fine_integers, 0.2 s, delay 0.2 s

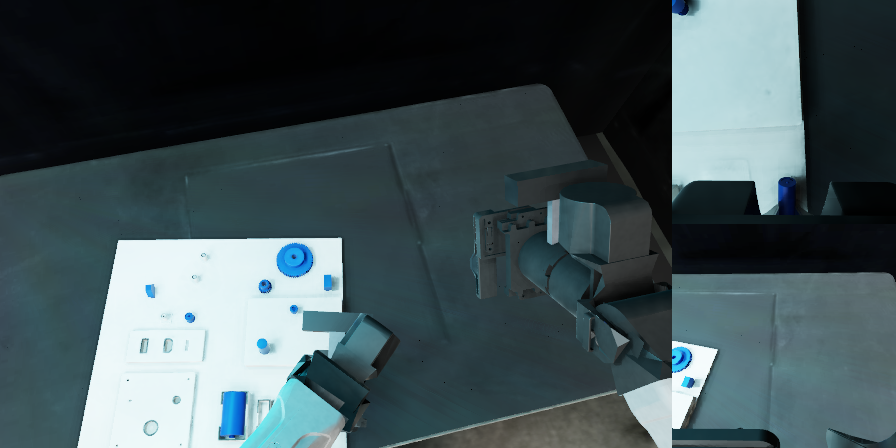R 335 -253 218, 72 0 -69, -1 -100 -1, 73. L 220 -11 21, 19 -5 -98, -26 -96 0, 12. Camera 145 9 794, 44 -11 -89, -22 -98 1
33470,-25294,21819,-28841,117,-12369,7310,21957,-1076,2054,30742,-4129,3063,1153

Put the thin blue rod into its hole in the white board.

33468,-25294,21809,-28850,118,-12348,7310,22586,944,7324,30573,-3797,3332,0
